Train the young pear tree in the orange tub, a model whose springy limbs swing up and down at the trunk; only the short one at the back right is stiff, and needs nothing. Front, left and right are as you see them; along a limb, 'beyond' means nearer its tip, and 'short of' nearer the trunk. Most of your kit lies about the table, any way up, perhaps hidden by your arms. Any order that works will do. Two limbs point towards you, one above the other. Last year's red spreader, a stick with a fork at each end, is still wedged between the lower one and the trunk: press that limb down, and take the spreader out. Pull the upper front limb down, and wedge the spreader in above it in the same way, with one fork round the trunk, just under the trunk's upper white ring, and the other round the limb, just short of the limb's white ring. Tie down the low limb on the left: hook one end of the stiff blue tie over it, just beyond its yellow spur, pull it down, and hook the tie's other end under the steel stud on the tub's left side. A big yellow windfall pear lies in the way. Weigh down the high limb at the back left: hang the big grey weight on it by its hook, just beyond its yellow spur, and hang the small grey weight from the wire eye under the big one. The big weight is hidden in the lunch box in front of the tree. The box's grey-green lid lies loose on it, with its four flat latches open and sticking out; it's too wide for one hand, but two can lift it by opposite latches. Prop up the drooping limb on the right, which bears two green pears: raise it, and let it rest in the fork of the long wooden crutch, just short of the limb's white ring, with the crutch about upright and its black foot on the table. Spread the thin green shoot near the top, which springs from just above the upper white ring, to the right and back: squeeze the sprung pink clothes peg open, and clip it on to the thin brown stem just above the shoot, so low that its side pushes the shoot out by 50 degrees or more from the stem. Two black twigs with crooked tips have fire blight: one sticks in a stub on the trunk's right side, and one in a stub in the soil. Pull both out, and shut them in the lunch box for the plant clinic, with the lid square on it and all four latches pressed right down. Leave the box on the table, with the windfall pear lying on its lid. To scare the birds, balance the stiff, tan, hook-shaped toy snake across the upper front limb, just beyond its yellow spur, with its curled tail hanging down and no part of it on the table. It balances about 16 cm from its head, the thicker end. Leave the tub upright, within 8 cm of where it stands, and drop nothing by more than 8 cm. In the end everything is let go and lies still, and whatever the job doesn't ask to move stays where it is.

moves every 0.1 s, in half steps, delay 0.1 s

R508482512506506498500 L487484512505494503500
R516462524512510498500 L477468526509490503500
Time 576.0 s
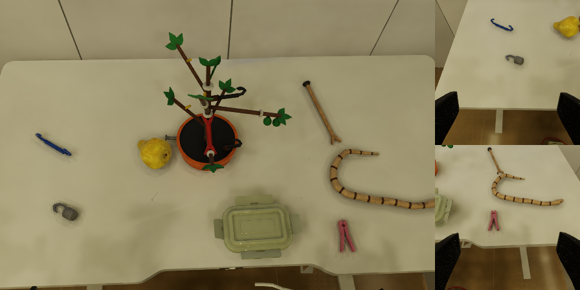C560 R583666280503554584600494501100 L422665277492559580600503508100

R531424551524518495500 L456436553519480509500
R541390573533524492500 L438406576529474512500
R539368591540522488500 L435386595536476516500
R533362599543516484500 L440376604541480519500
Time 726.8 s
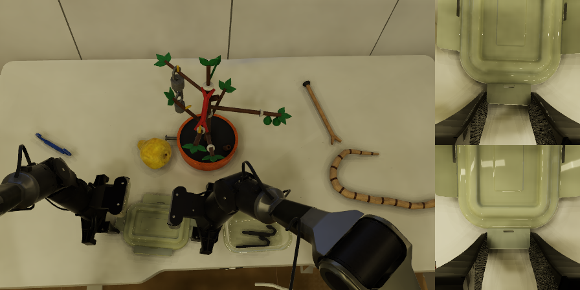C560 R494715320469595501506501600041 L452715323535594499497501400041

L499504496
L499504496
L499502496
L499502496
L499504496
L499504496
L499502496
L499502496
L499502496
L499504496
L499502496
L499504496
L499504496
R497486499500500500500 L497488499
R497470499501502502500 L496474501503500501500
R497450499 L496454501
R499430498 L496438501
R499416498 L498428501
R499410498 L497424499
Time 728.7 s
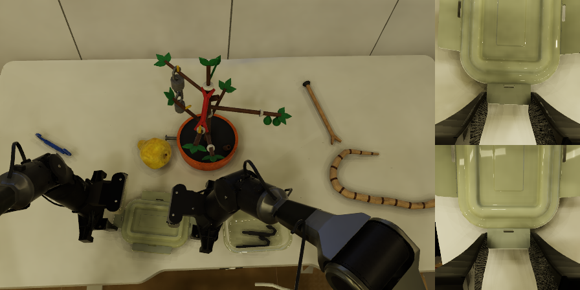C560 R494711320468595502506499600041 L452708323535594500497502400041

R503410501 L501424497
R507410502501504502500 L503424497
R535430498498502501500 L531442499503498501500
R563450493496498501500 L560458498504494501500
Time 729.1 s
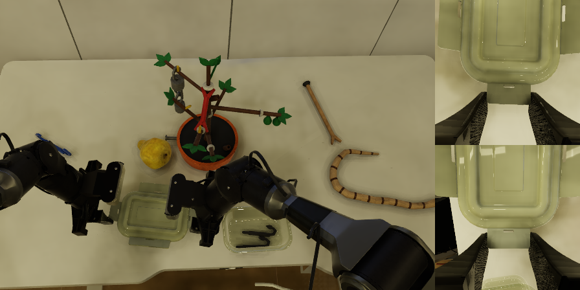C560 R494699320468595502506500600041 L452697323535594500497501400041

R580470496498496501500 L580478496502492499500
R587480498500494500500 L588492494502492499500
R575482500 L576498495502494499500
R575484500499496503500 L579500497502494499500
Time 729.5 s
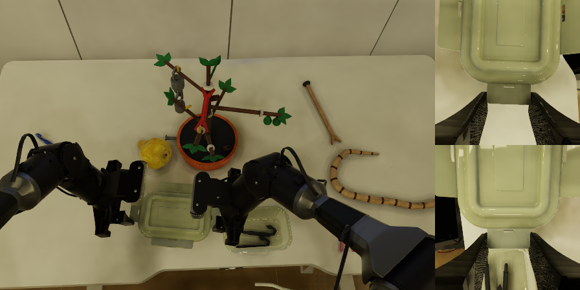C560 R509696319469595501502500600041 L467694321536593501500501400041

R579484497499496503500 L580500496503494501500
R574484494 L576500495503494501500
R574484494499496503500 L578500495502494499500
R576484495499496503500 L582500495502494499500
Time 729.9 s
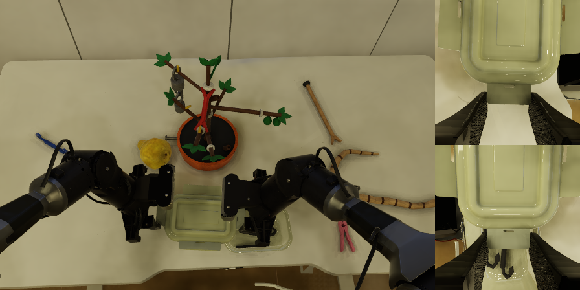C560 R521697318470595500500500600041 L479694319535594502503501400041

R572484496499496503500 L577498497502494499500
R573484498499496504500 L580498494502494499500
R575484498499494504500 L584498493502494499500
R571484499499496504500 L578498495502494499500
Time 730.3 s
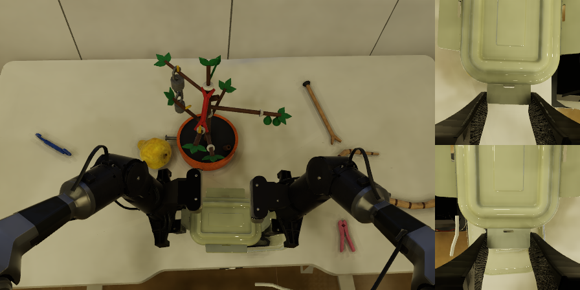C560 R532697318470595499497500600041 L490695318535593503505501400041

R573488498499496504500 L581502492502494499500
R575492498501496504500 L583508491502494499500
R552492499 L561506494
R526510502 L534522496
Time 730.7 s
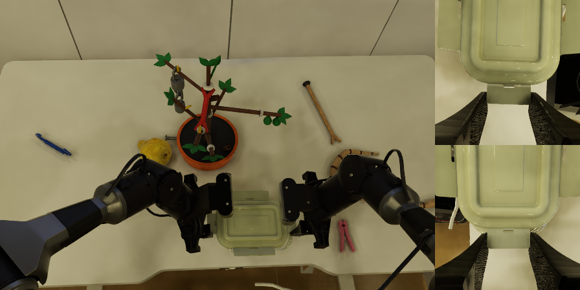C560 R546698318470595498493500600041 L504696316535594504509501400041

R507526508499502503500 L513536496500500500500
R500528506 L506538498
R500526506 L504534501
R499514504 L504522501
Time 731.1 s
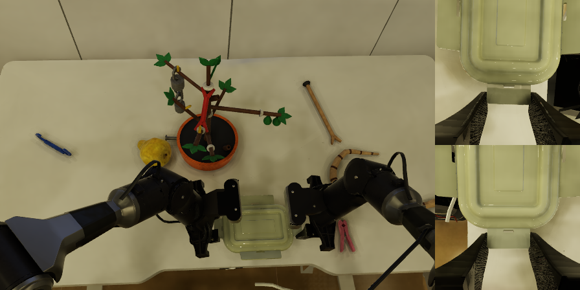C560 R547703318470595497492501600041 L505702315534594504510500401041

R499506504 L503514501
R499500503 L503504501
R497498503500500500500 L503502503
R497498503500500500519 L503502503499502498519
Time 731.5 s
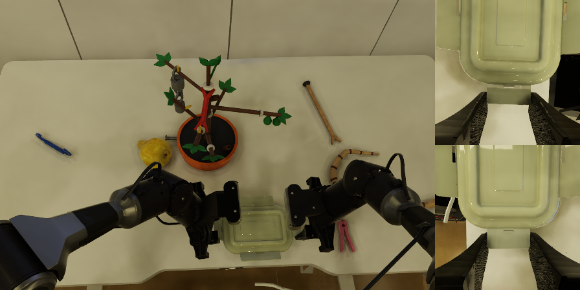C560 R547703318469595497492500600041 L505702315535594504510500400041

R499498504500502500519 L503502503499502498519
R499498503498502501512 L503502503502500499512
L501500504
R499496498 L501498504
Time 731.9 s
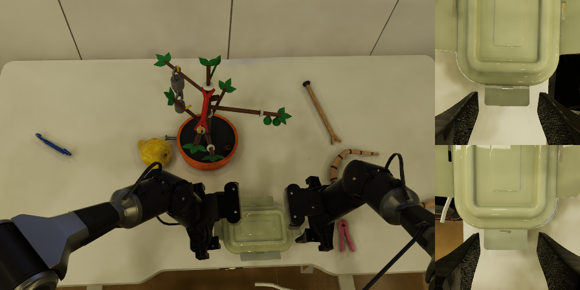C560 R547704318470595498492499600058 L505703315535594503509500400060

R499496498 L500498506
R504480501499504503500 L496482508
R512464505501506502500 L490466509506498498500
R514454504501506502500 L486456509
R516448503 L485452507
R508466500498502501500 L489472504502500499500
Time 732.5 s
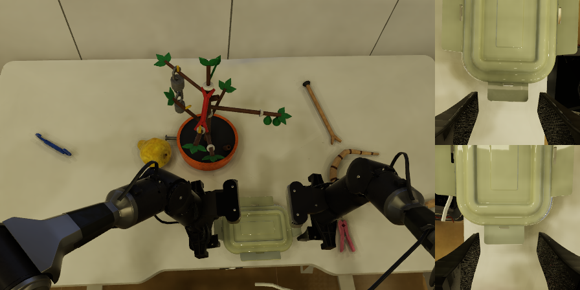C560 R548699319469595500492498600058 L504699315536593504510501400060

R503484495496500499500 L494490502500502500500
R501492496 L499496504
R501492497 L501494504
R501490497 L501494504
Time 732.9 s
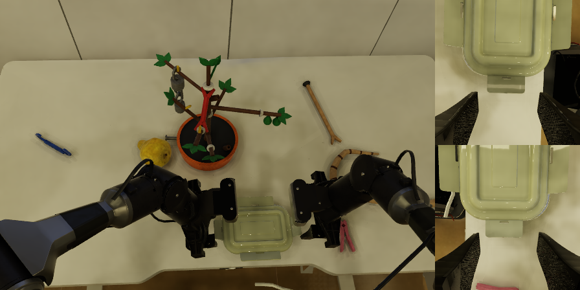C560 R549698319469595499491498600058 L503698314535594503509500400060

R501490497 L502494506
R499490498 L502494506
R499490498 L502494506
R499490498 L502494506
R501492497 L502494506
R501492497 L502494506
R500492500 L501496504
R500492500
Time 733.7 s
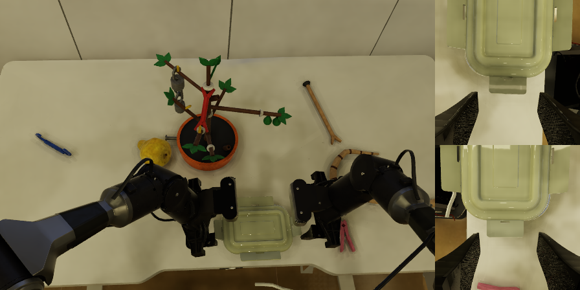C560 R549698319469595499491499600058 L504697315535593504509501400060

R500494500
R501494497
R501494497
R499494498
R499494498
R499494498
R502494499
R502494499
R502496499
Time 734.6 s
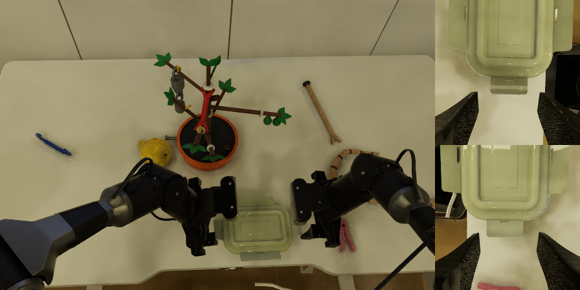C560 R548698319469595498491499600058 L504697315536593504509501400060

R500496500
R500496500
R500496500
R500496500
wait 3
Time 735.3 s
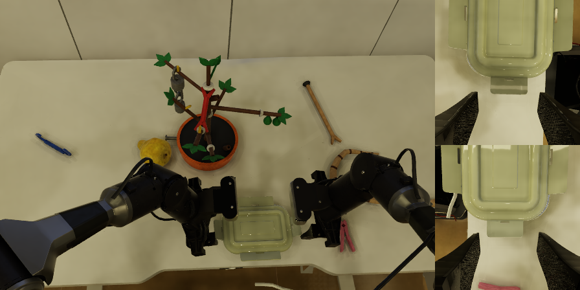C560 R548698319469595498492500600058 L504697315536593504509501400060

hold
hold
R490498514497504503495 L510496484505498496495
R479496525495506506495 L520492471510494493495
R464496547492508507490 L526492463512492490490
